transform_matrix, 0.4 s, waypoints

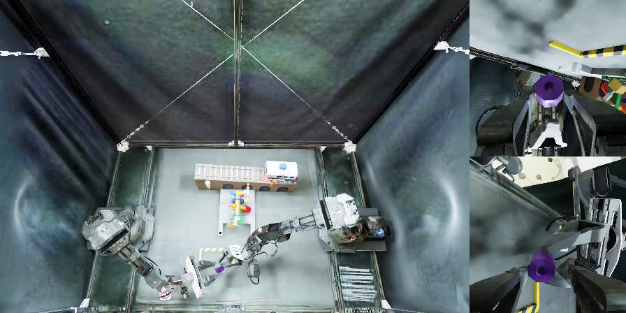R -161 58 90, -51 73 -45, 1 53 85, 44. L -171 74 84, 24 -83 -50, 86 42 -29, 30. Camera -228 7 1228, 44 0 -90, 0 -100 0
right matrix: -0.862 0.009 -0.507 -0.161 -0.427 0.527 0.735 0.058 0.274 0.850 -0.451 0.090; gripper: 0.044
left matrix: -0.449 0.859 0.245 -0.171 0.359 0.424 -0.831 0.074 -0.818 -0.286 -0.499 0.084; gripper: 0.030

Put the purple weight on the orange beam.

right matrix: -0.863 0.013 -0.504 -0.144 -0.418 0.541 0.730 0.033 0.282 0.841 -0.462 0.101
left matrix: -0.450 0.859 0.245 -0.171 0.359 0.425 -0.831 0.074 -0.818 -0.286 -0.500 0.084; gripper: 0.017
